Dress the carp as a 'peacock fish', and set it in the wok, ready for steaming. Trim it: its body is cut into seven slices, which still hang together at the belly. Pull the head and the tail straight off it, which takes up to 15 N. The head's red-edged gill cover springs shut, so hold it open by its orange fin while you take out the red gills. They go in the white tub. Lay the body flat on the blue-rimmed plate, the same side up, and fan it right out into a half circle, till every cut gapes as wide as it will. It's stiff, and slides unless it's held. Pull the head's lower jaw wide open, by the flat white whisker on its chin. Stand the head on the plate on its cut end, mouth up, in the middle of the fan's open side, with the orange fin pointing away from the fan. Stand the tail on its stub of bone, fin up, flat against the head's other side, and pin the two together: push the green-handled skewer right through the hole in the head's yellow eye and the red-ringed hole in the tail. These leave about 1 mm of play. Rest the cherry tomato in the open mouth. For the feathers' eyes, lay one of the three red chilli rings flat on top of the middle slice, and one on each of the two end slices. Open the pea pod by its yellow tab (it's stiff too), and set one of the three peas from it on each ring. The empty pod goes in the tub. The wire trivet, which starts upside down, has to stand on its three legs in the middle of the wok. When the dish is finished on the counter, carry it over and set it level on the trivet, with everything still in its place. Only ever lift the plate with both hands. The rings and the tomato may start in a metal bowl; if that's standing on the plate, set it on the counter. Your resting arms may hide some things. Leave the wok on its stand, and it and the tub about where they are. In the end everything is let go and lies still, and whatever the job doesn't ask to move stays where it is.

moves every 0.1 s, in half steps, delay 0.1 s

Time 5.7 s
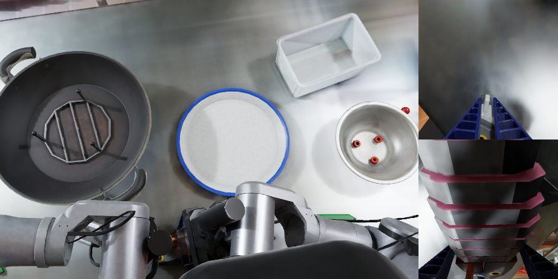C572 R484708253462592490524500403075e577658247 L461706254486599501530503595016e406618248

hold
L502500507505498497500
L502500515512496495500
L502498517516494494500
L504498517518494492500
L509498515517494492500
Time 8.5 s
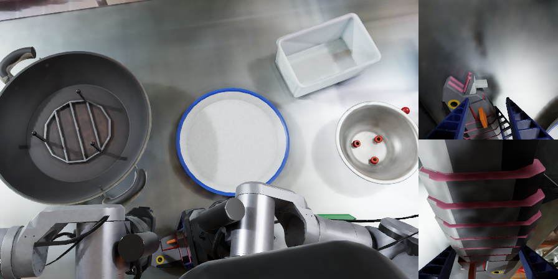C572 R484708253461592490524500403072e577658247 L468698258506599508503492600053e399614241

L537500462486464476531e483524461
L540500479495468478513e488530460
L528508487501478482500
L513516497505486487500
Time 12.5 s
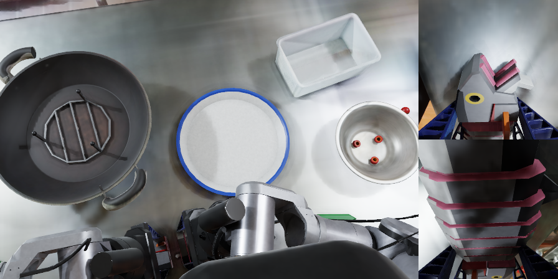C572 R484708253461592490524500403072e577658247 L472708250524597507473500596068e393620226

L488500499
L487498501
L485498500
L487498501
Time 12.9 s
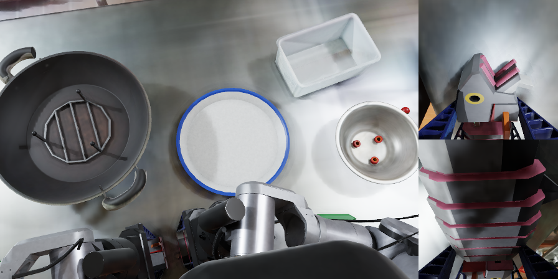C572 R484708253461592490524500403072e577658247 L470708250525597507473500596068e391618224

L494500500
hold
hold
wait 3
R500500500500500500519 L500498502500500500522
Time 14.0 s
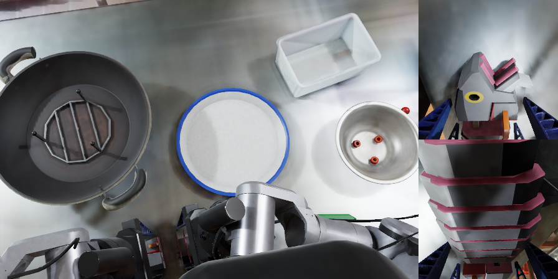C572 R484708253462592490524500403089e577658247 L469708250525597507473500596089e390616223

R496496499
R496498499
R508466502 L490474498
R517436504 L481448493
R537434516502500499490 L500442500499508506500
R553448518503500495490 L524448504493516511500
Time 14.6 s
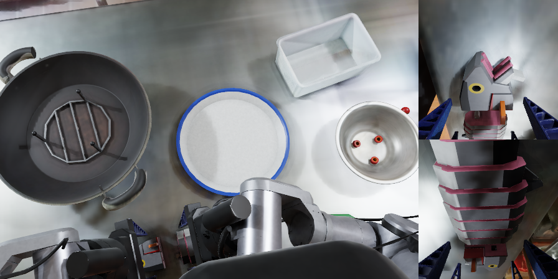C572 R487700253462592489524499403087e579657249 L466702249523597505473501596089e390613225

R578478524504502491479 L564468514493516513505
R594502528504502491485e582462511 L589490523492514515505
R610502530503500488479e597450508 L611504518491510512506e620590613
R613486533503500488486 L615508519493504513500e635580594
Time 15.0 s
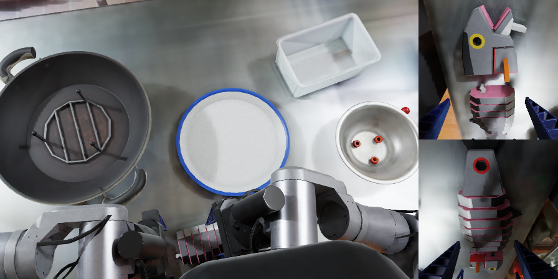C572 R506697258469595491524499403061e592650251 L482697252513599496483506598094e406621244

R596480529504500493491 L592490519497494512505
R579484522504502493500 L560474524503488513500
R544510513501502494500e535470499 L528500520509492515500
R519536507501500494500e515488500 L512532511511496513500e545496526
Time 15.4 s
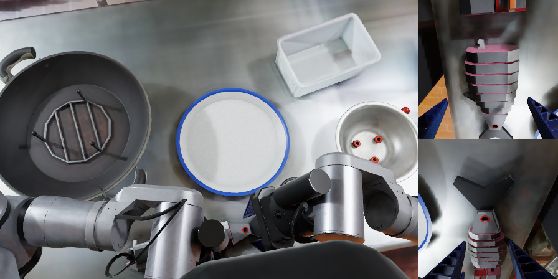C572 R521694263473596493524500403052e604643251 L496695255505600497477504597099e424629257

R508530500 L498530501504498509500e521494514
R504510499 L498510500
hold
hold
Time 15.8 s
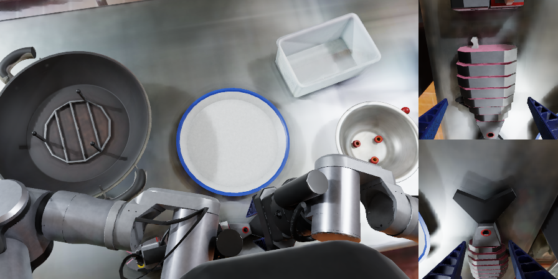C572 R523698263475597493524500403052e606641251 L496699256500600500476500597099e429629259

hold
R496516499 L500514498
R494530500 L500524498
R491532496 L499526498500498502500
R495518497 L500516498
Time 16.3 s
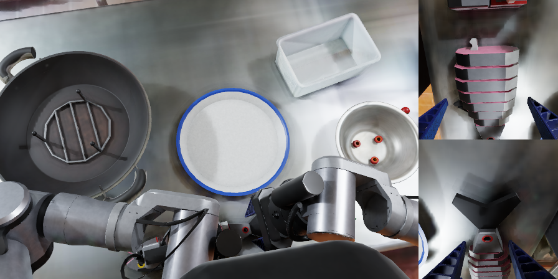C572 R522702263475597494524500403052e605642250 L496702256500600500476500597099e429630259

R495514497 L500514498e500490506
R494514500 L500514498e499490506
R494514499 L498512501
R494512499 L498512501500498500500
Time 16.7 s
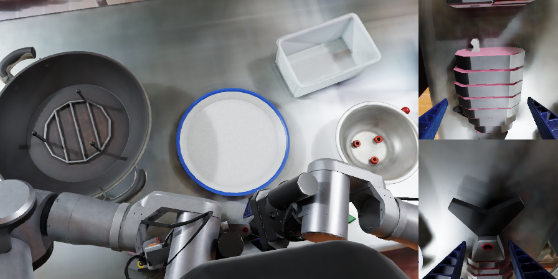C572 R521705263475597494524500403052e604644249 L497705256500600500475500597099e429629259

R495512497500498498500 L498512500
R495512497 L498512500
R494512499 L498512500
R496508501 L498508500
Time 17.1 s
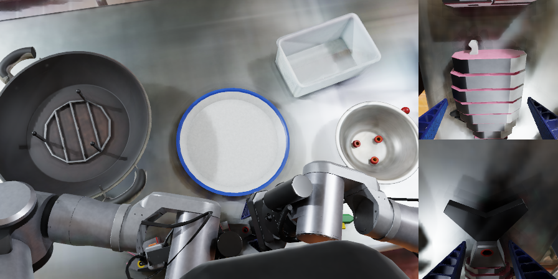C572 R521708263476597494525500403052e603645249 L497707256500600500475500597099e429630259

R496504499500500502460 L498504500500498500460
R498500500500500502460 L500502500500498500460
R500500500500500500461 L500502500500500500460
R501500502500500500472 L498502500500500500460
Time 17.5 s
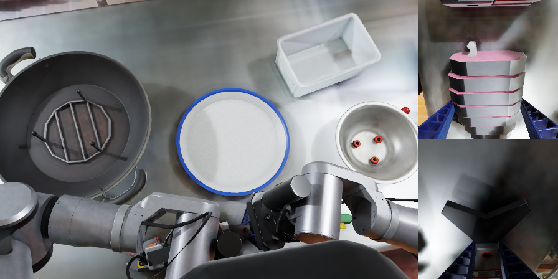C572 R520708263475597493525500403029e603645248 L497707256500600500474500597078e429630259

R500500502500500500472 L498502500500500500460
R500500500500500500472 L500500498500500500460
L500500498
L498502500
L498502500
hold
R512500503
R521500505
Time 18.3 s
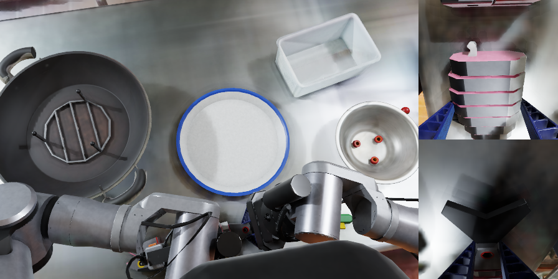C572 R520708263475597493525500403029e603645248 L497707256500600500474500597078e429630259

R525500508
R525500508 L494502499
R521500505 L494502499
R516498502 L496500499
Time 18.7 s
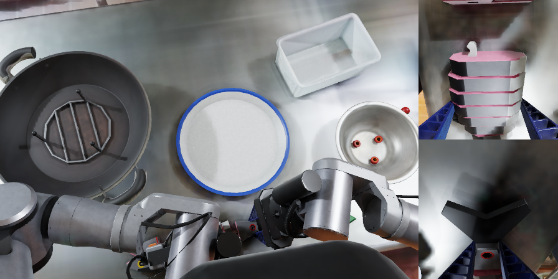C572 R524708264476597493525500403029e607642247 L497707256501600500474500597078e429630259

R514498502
R514498503
R510498502
R506500501
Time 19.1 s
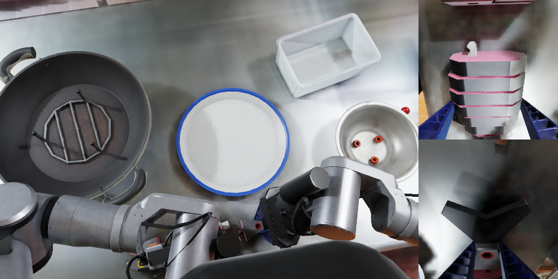C572 R527708265476597493525500403029e609641247 L497707256501600500474500597078e429630259

hold
hold
hold
R498500500500500500522 L498472500500512500490
R498500500500500500522 L498444500500524500490
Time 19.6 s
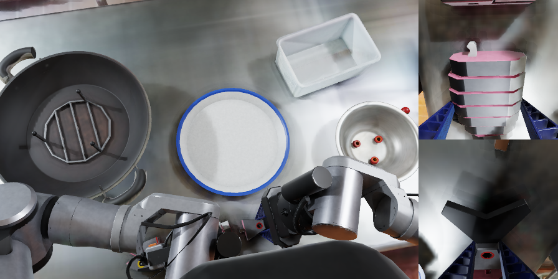C572 R528708265476597493525500403030e610640246 L496707256500600499476500597078e429630259

R506468500500500500519 L510436517503540497490
R513436499 L512448526503554497490
R524434521 L513464536502558499490
R531448533 L516472543500560498490
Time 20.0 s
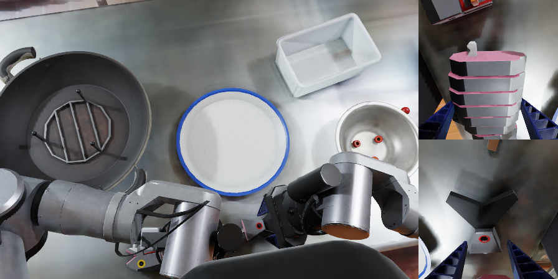C572 R530699265475597492525499403049e612636248 L496696258499600499514501599078e430621263

R544478553502500499506 L518484552500560498490
R551502567502498499506 L519492556503560497490
R565516587500500500508 L520496559503560497490
R576520600500502500505 L520498561500560498490
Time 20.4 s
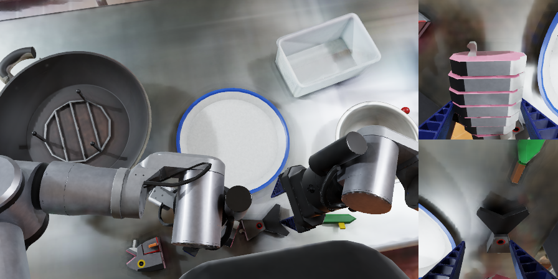C572 R540697277475596492528499404056e616629250 L498695269500600499557501582078e433616267

R576510600e501486511 L520498565500560498490e531498510
R566498587e496490515 L520496567502560499490e533500508
R548494562 L522496566500560498490
R536494544 L524494568500560498490
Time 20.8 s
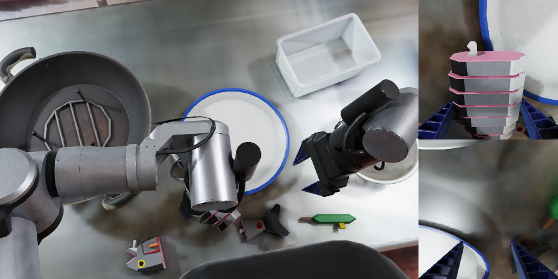C572 R553698295475597493526500404059e617626252 L501695281499600499588501547078e439614269

R519498521 L523494570502560499490
R508500508 L522496568502560499490
L521496563500560498490
L520496561500558498490
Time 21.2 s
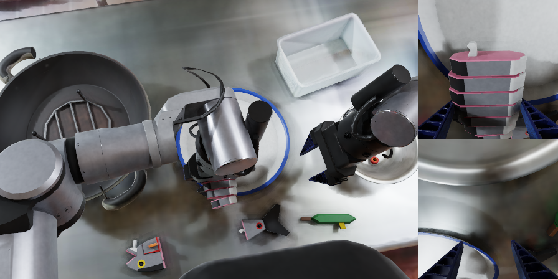C572 R555697298475597494526500403059e617626253 L504695292499600499600501508078e446612271

L519496556500558498490
L518496552502560499490
L517500546502560499490
L515506539500560498490
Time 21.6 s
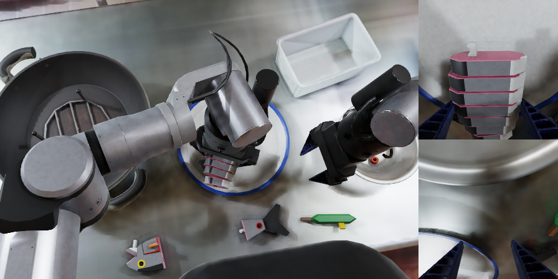C572 R555697297475597493526500403059e617626253 L507695303499600499593501463078e455611271

L511512528500560498490
L511516521500560498490
L510518511500560498490
L507518504502560499490
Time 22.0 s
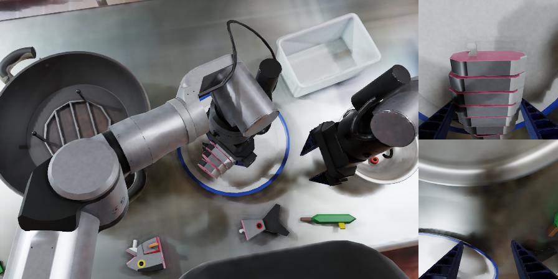C572 R555697297475597493526500403059e617626253 L508699308500600499563499422078e462612271

L506516500502554499490
L509514498500548498490
L508510500500536498490
L506510500500526498490
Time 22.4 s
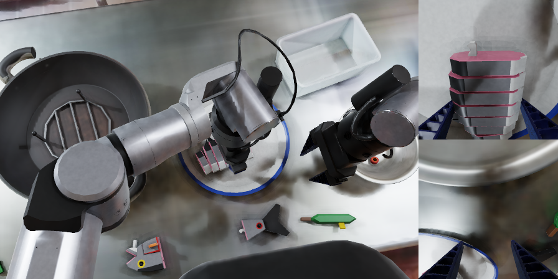C572 R555697297475597493526500403059e617626253 L508702307499600499535500406078e463613270

L506514501500514500490
L508518502502506500490
L508510502
L506502501
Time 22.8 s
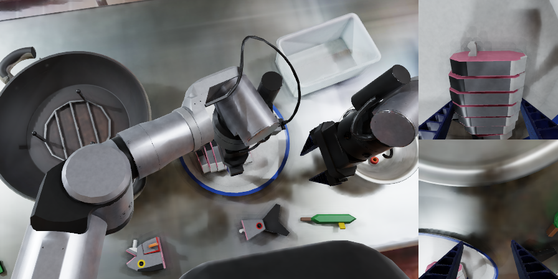C572 R555697297475597493526500403059e617626253 L508705307499600500527500404078e464615270

L506500501
L506500501
L506500501
L506500501
L506500501
L506500501
L506500501500500498516
L506500501500500498516
L506500501500500498514
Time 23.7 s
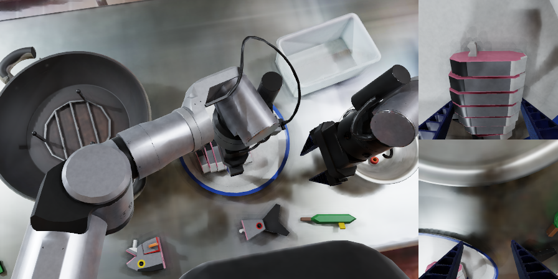C572 R555697297475597493526500403059e617626253 L508705308499600500527500404085e464615270

L506500500
L504500499
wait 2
L504470501501500496500
L506442500502500492500
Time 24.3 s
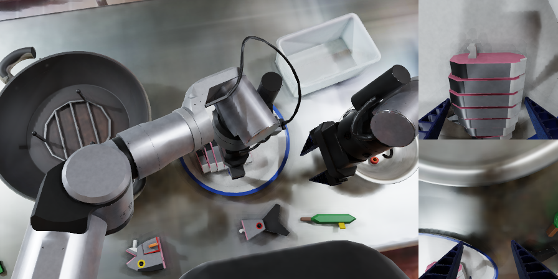C572 R555697297475597493526500403059e617626253 L509703307501600500527500404092e460614270

L489442503503500480495
L475462502504500470495
R465498514500498502513 L445480498505496466489
R433498526500498502513 L434486493507496465491
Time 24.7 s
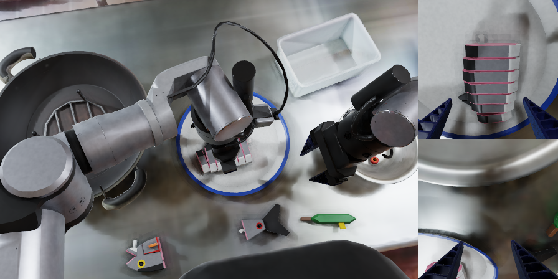C572 R554698298476597493526499403064e614627255 L504694309519598504528498404085e442611269

R405488540499498506522 L434496477507498471493
R400480545499500506515 L446504459508502477500
R408472545501500504515 L475518461506504483500
R420470537500500502507 L490528475507504487500
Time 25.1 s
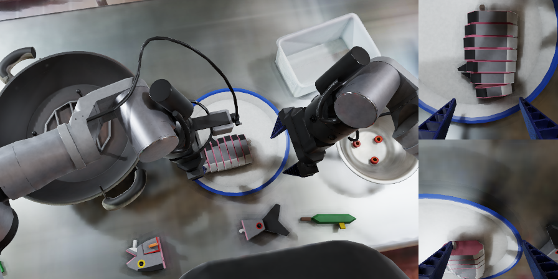C572 R537695305473596492527500404086e604630264 L494694304535593509528499404079e421613262

R434486531500500502500 L502518486504504493500e481526479
R442500524 L496508493e492516490
R462520511
R474528504499500504500
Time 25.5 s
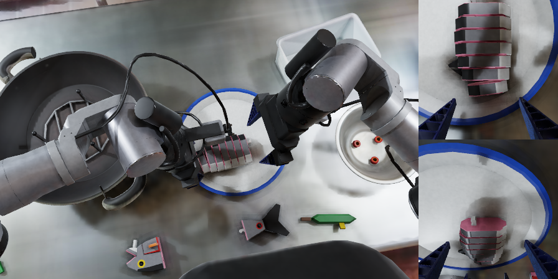C572 R525693311472596492527500404091e594631272 L493697302539592511527500404078e416617258

R490520499
R496508499
R496500501
R496498501
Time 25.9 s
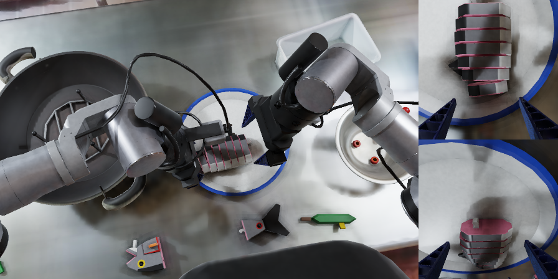C572 R523697311471595491527499404091e592633272 L493697302539592511527500404078e417617258

R496498501
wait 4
R494512499 L502510500500490498500
R490522498500502500500 L504518501500482498500
R493526494 L507520498500482500500
R497522495 L507518498500492500500
R497518495500502500500 L507516498
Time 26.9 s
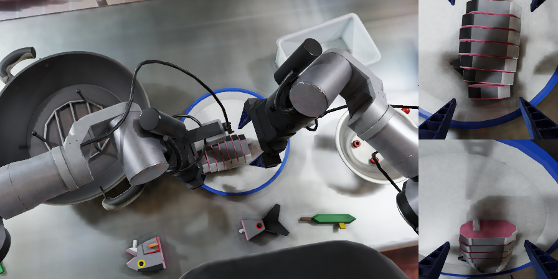C572 R521700311470595492526500404091e591635272 L494700302538591515536500407078e417619258

R497516495 L504516501
R497514495 L503514503500498500500
R497512497 L503514503
R499514498500502498500 L501514502
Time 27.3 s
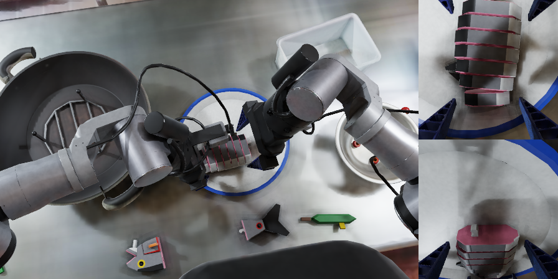C572 R520702310470595492525500403091e590636271 L495703303538591515536500407078e418620258

R499512498 L502512500
R499506496498500500460 L500506502500498500460
R500502498498500500460 L500502500500498500460
R502502499500500500460 L498502501500498500460
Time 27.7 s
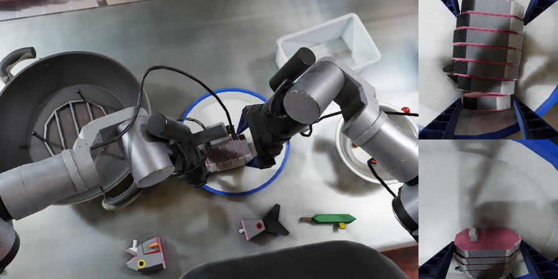C572 R519704310470595492525500403072e590636271 L496704303538591516537500407056e419621258

R502500500500500500460 L498502500500498500460
R502500500500500500460 L498502500500500500460
R500500500500500500460 L500502500500500500460
R500502498
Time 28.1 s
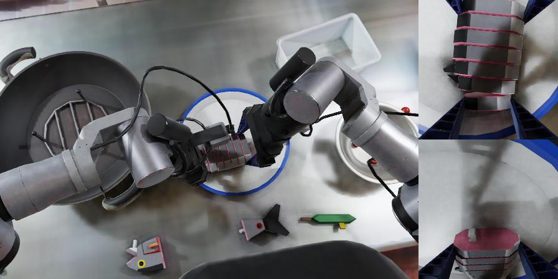C572 R520704310470595492525500403072e590636270 L496704303538591516537500407056e419621258

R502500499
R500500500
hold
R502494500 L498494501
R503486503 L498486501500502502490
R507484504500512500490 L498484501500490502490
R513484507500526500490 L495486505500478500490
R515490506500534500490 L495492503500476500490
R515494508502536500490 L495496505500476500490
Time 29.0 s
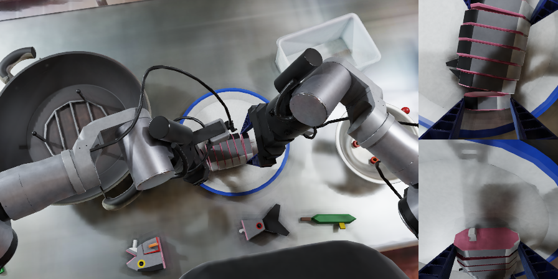C572 R521701310469595495512499401068e593636269 L496702303536591519546500411049e418621258

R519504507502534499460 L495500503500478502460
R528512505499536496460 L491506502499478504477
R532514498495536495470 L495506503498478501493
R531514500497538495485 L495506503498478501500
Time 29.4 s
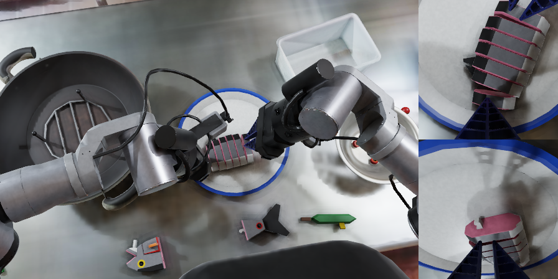C572 R522699313467594505486500401007e597638265 L495700305533591525561500421000e419621258

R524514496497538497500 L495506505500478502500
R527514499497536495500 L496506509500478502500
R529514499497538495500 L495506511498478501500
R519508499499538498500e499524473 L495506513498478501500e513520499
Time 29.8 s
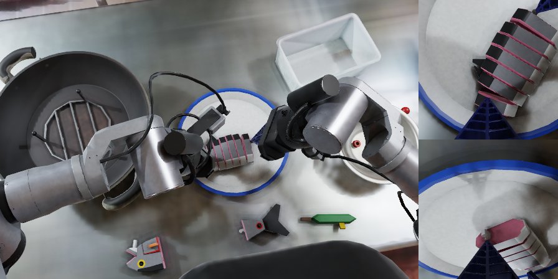C572 R527701313472595513456499410000e599641260 L496700308528591530574500433000e421623258

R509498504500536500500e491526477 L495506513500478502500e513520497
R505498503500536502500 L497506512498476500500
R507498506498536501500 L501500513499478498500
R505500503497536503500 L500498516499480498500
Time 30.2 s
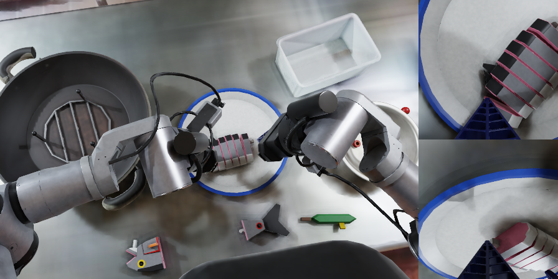C572 R529701314476595519436499423000e598644256 L495701310523591533583499444000e423626258

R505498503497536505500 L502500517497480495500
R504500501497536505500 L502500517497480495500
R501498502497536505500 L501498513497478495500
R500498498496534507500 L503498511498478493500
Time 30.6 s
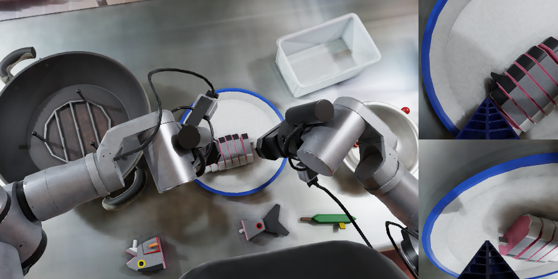C572 R530701315479595523416494446000e596648253 L495701313521591535591495459000e425627259

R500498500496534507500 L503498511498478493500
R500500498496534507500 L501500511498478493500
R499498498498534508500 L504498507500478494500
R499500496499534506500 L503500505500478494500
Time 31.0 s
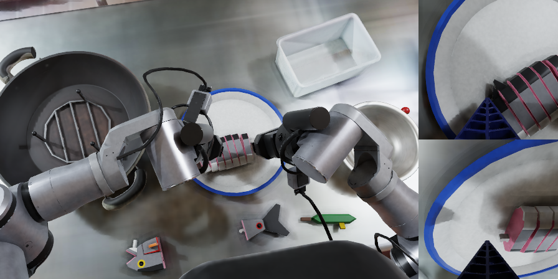C572 R531701315480594526406489469000e593651250 L496701315520591537596490474000e427629258

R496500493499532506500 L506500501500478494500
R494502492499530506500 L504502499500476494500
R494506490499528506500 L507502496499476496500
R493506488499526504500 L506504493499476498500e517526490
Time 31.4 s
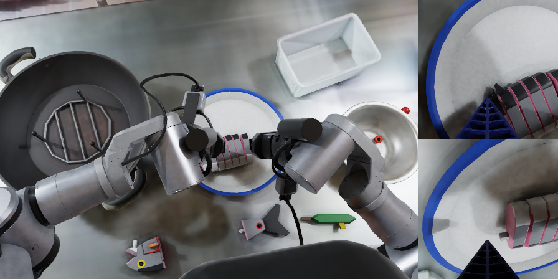C572 R530701314482594529402485489000e589654246 L497702315517590539598486489000e428632257

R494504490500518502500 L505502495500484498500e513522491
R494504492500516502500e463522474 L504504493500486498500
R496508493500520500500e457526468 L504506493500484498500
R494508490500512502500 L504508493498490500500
